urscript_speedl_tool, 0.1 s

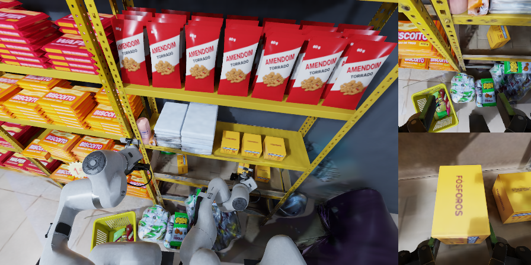R 314 1052 565, 28 58 77, 95 -5 -31, 67. L -274 743 435, 4 87 49, 100 1 -8, 90. Camera 1146, 2 75 66, 100 -3 0

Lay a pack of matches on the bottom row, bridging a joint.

speedl(in_tool([0.033, 0.001, -0.185, 0.18, -0.03, -0.75]), a=5) # right
rq_move(179) # right
speedl(in_tool([0.000, 0.000, 0.000, 0.00, 0.00, 0.00]), a=5) # left
rq_move(2) # left
